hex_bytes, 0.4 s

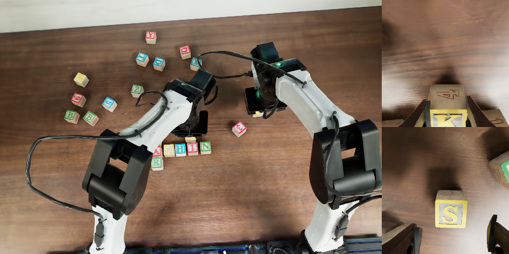R 169 843 363, -2 99 12, 99 0 14, 59. L -32 871 296, 0 100 0, 100 0 -2, 30. Camera 902, -3 94 34, 100 4 0

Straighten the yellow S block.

8307FA8C67F67EA8076AD7CD82C7EC7F980A6D8FFF
